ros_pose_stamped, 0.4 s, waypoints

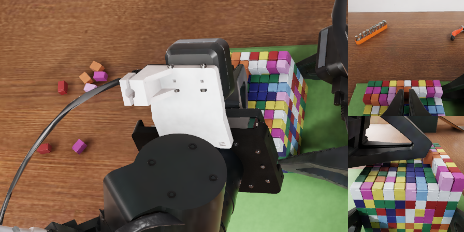R 326 10 28, -2 99 -14, 100 2 0, 81. L 334 51 82, 95 1 -32, 1 -100 0, 6. Camera 25 -203 698, 37 41 -83, 18 -91 -37
right_pose: {position: {x: 0.3262, y: 0.0099, z: 0.0280}, orientation: {x: -0.527, y: -0.539, z: -0.459, w: 0.471}}
right_gripper: {position: 0.0806}
left_pose: {position: {x: 0.3343, y: 0.0513, z: 0.0816}, orientation: {x: -0.813, y: -0.003, z: -0.582, w: 0.002}}
left_gripper: {position: 0.0062}

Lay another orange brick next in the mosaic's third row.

right_pose: {position: {x: 0.3267, y: 0.0099, z: 0.0285}, orientation: {x: -0.528, y: -0.536, z: -0.455, w: 0.476}}
right_gripper: {position: 0.0784}
left_pose: {position: {x: 0.3353, y: 0.0511, z: 0.0823}, orientation: {x: -0.812, y: -0.001, z: -0.584, w: 0.003}}
left_gripper: {position: 0.0061}
